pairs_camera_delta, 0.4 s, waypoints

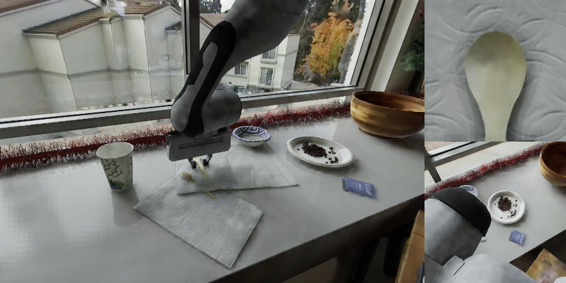R -41 71 712, -2 89 45, 92 -16 36, 29. Camera 405, 2 -89 -46

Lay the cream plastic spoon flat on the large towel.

position x=+2 y=+0 z=-1 rotation rx=+0.0 ry=+0.1 rz=+0.1 grip=-23
